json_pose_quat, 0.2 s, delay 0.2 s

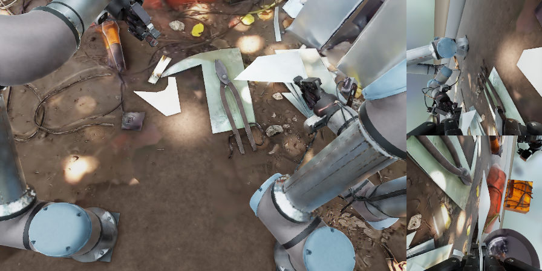R 496 -274 148, 81 50 -29, 16 29 94, 5. L 568 178 201, -50 -79 -36, 19 31 -93, 47. Camera -20 -18 897, 38 3 -93, 9 -100 1
{"right": {"position": [0.496, -0.274, 0.148], "rotation": [0.332, 0.332, 0.732, 0.494], "gripper": 0.005}, "left": {"position": [0.568, 0.178, 0.201], "rotation": [0.157, -0.228, -0.794, 0.541], "gripper": 0.047}}

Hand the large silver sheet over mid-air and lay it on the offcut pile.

{"right": {"position": [0.503, -0.394, 0.079], "rotation": [0.331, 0.365, 0.740, 0.458], "gripper": 0.000}, "left": {"position": [0.569, 0.179, 0.201], "rotation": [0.156, -0.228, -0.795, 0.541], "gripper": 0.046}}
